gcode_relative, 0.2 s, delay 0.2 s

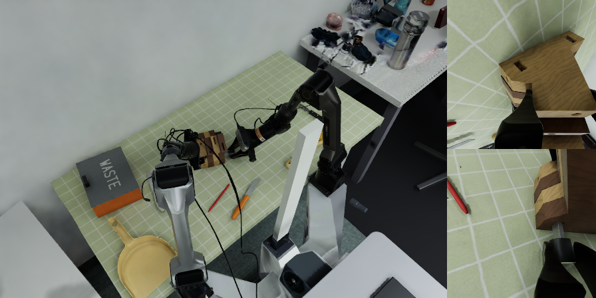R 304 -122 25, 40 61 -68, 91 -37 20, 27. L 362 -15 83, 25 -67 -70, 76 -32 57, 64. Camera -321 443 1147, 47 -39 -79, -64 -77 0

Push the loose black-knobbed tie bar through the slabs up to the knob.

T1 G91 G1 X1.7 Y4.7 Z0.4 A0.0 B0.0 C0.0 S15.6
T2 G91 G1 X0.0 Y0.0 Z0.0 A0.0 B0.0 C0.0 S53.0
